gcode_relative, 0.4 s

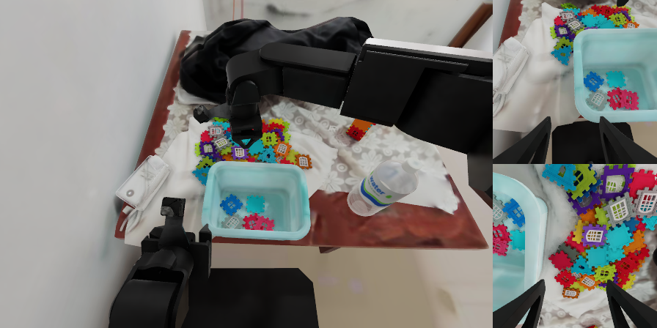R 551 26 169, 0 -1 -100, 99 15 0, 64. L 315 123 184, 70 -6 -71, -8 -100 1, 50. Base. Camera 216 25 609, 50 -1 -87, 0 -100 1

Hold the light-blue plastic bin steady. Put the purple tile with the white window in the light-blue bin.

T1 G91 G1 X0.0 Y0.0 Z0.0 A0.0 B0.0 C0.0 S65.0
T2 G91 G1 X0.0 Y0.0 Z0.0 A0.0 B0.0 C0.0 S50.2
M100 (base) 20.0 -1.9 0.0
